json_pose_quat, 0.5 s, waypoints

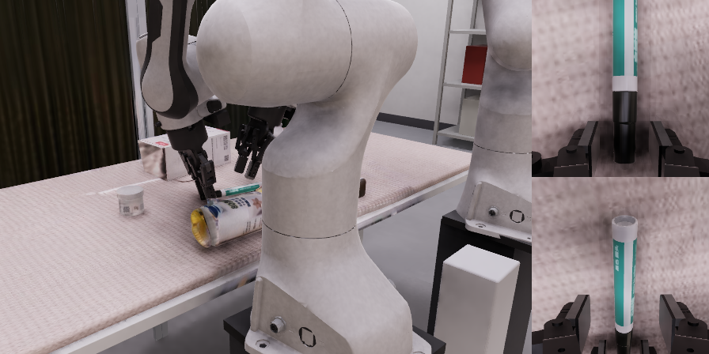R 422 16 56, 6 40 -92, -99 17 0, 42. L 439 110 25, -4 -26 -97, -98 18 0, 31. Camera -364 622 376, 72 -61 -32, -64 -76 0
{"right": {"position": [0.422, 0.016, 0.056], "rotation": [0.155, -0.630, 0.749, 0.134], "gripper": 0.042}, "left": {"position": [0.439, 0.110, 0.025], "rotation": [0.101, 0.636, -0.761, 0.085], "gripper": 0.031}}

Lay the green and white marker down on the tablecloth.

{"right": {"position": [0.421, 0.011, 0.018], "gripper": 0.043}, "left": {"position": [0.437, 0.102, 0.024]}}
